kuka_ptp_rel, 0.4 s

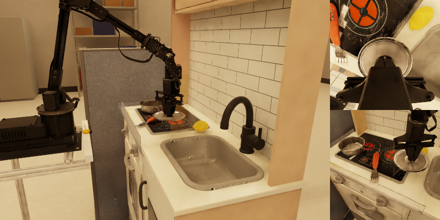R joints -12 14 18 3 56 -47, 309 -70 69, 1 0 -100, 53 -85 1, 3. Camera 74 -732 287, 30 91 -29, 95 -32 0

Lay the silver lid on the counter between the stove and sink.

PTP_REL {A1 -3.16, A2 3.80, A3 0.28, A4 0.10, A5 -4.05, A6 -3.21}
GRIP(0.0)
